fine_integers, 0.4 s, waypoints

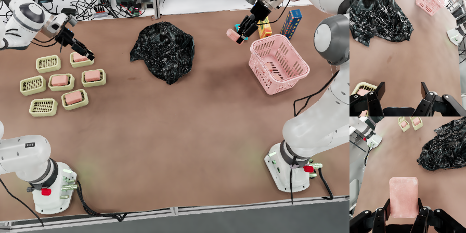R 499 -354 275, -33 59 -73, 89 -7 -46, 54. L 508 329 221, -25 -65 -72, -79 -30 54, 76. Camera -288 -18 1116, 45 -2 -90, -8 -100 -2
49889,-35382,27550,-18831,-14899,-1487,5435,50842,32860,22100,20609,-11873,1543,7609

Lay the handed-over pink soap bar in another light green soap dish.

50390,-23336,28333,-17730,-9271,-2068,1368,52261,21998,26730,18381,-7275,2408,7816
